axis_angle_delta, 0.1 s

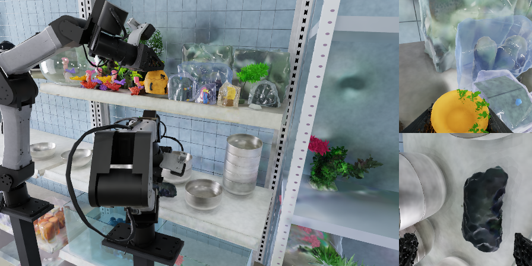R 200 -189 112, 58 1 -81, -81 -8 -58, 80. L 212 -166 462, 84 -46 -30, -46 -88 5, 35. Camera -476 -515 507, 91 27 -31, 30 -95 5

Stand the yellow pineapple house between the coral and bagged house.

right gripper: 8.1
left position: 3.3 1.5 1.8; rotation: -0.06 -0.53 0.85 12.9; gripper: 0.0
